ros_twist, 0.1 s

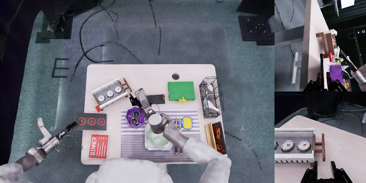R 504 -13 77, 76 44 -48, 50 -87 -1, 30. L 353 298 50, 71 -66 -23, 1 -32 95, 12. Camera 74 -17 1281, 35 -1 -94, -1 -100 1

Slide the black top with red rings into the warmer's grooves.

right_twist: {linear: {x: 0.000, y: 0.000, z: 0.000}, angular: {x: 0.00, y: 0.00, z: 0.00}}
right_gripper: {position: 0.030}
left_twist: {linear: {x: 0.002, y: -0.004, z: 0.003}, angular: {x: 0.00, y: 0.00, z: 0.00}}
left_gripper: {position: 0.000}
